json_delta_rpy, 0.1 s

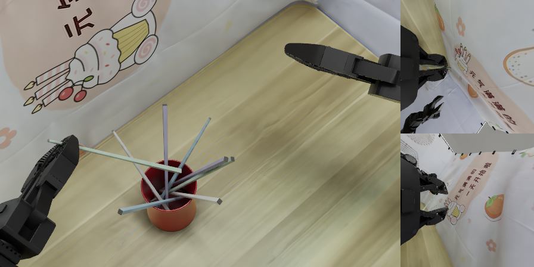R 370 -207 323, 92 38 3, 23 -49 -84, 43. L 521 74 270, 36 -92 -18, -59 -37 71, 3. Camera 166 218 949, 30 -35 -89, -76 -65 0

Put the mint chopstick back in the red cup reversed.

{"right": {"position": {"x": 3.9, "y": 4.8, "z": 0.2}, "rotation": {"roll": 2.2, "pitch": 0.0, "yaw": -0.4}, "grip": 0.47}, "left": {"position": {"x": -2.9, "y": 1.3, "z": 2.9}, "rotation": {"roll": -3.6, "pitch": 1.7, "yaw": 1.6}, "grip": 0.00}}
